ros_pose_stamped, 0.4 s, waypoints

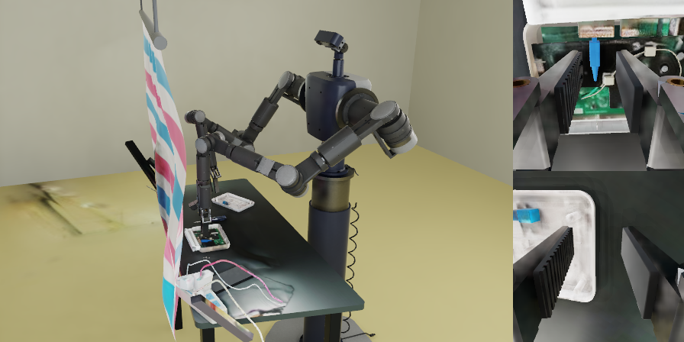R 439 -288 50, -11 21 -97, 47 -85 -24, 34. L 580 110 59, 1 -4 -100, -5 -100 4, 24. Camera 943 1678 878, -32 -88 -34, -94 34 0
right_pose: {position: {x: 0.4389, y: -0.2880, z: 0.0504}, orientation: {x: -0.961, y: -0.250, z: 0.026, w: 0.119}}
right_gripper: {position: 0.0345}
left_pose: {position: {x: 0.5798, y: 0.1099, z: 0.0585}, orientation: {x: 0.999, y: -0.026, z: 0.004, w: 0.019}}
left_gripper: {position: 0.0243}

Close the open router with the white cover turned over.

right_pose: {position: {x: 0.4158, y: -0.2884, z: 0.0361}, orientation: {x: -0.962, y: -0.245, z: 0.027, w: 0.117}}
right_gripper: {position: 0.0209}
left_pose: {position: {x: 0.5594, y: 0.1223, z: 0.0754}, orientation: {x: 0.988, y: -0.028, z: 0.016, w: 0.153}}
left_gripper: {position: 0.0349}
